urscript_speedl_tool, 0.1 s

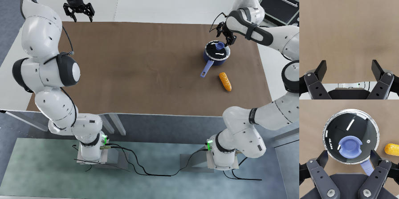R 463 915 839, -3 100 2, 44 3 -90, 87. L -376 733 826, 3 100 -3, 100 -3 -5, 88. Camera 1077, -1 91 42, 100 1 0

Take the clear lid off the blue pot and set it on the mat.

speedl(in_tool([0.023, -0.014, 0.006, -0.03, 0.00, 0.14]), a=5) # right
rq_move(0) # right
speedl(in_tool([0.000, 0.000, 0.000, 0.00, 0.00, 0.00]), a=5) # left
rq_move(0) # left
